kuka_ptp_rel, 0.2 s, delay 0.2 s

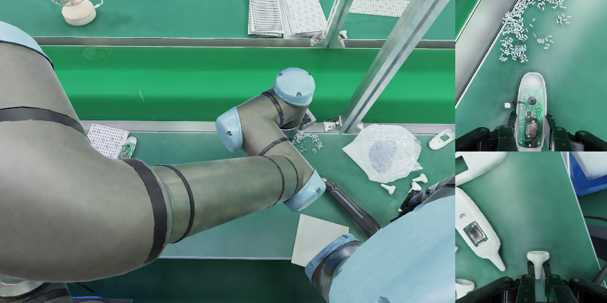R joints 36 -104 155 -141 -90 -123, 251 -418 20, 0 0 -100, -94 35 0, 12. L joints 33 -62 105 -133 -90 186, 433 -115 19, 0 0 -100, -88 -48 0, 35. Camera 73 2 770, 45 0 -89, 1 -100 0

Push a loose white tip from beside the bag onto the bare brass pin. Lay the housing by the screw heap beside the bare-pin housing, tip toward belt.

R: PTP_REL {A1 -0.04, A2 -4.26, A3 -2.54, A4 6.84, A5 0.00, A6 -0.03}
R: GRIP(0.1)
L: PTP_REL {A1 -0.92, A2 -1.98, A3 1.14, A4 0.73, A5 0.03, A6 12.15}
L: GRIP(0.1)
